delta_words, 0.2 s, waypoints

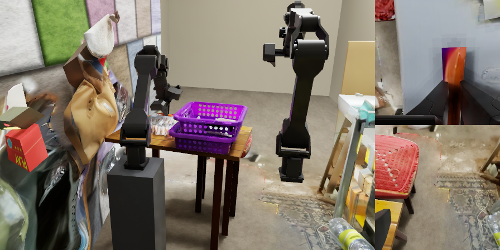R 361 187 1227, 12 67 73, 99 0 -17, 86. L -93 442 1470, 16 97 16, -28 20 -94, 6. Camera 456, 0 32 95, 100 0 0

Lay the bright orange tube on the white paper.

R tipaway 0 L left 1 down 3 away 1 tipaway 1 close 6
